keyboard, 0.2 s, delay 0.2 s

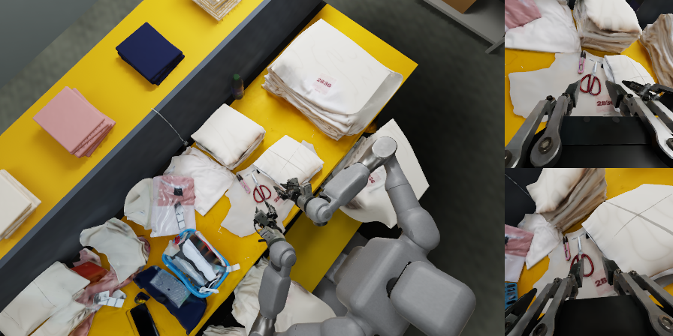R 123 1305 183, -47 77 43, 87 30 40, 37. L 39 1270 89, -26 69 68, 74 -31 60, 49. Camera 1428, 0 98 20, 100 0 0

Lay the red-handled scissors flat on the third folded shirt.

R> a11 f9 s9 i2 q1 l3 L> a13 r2 s8 k3 e2 j3
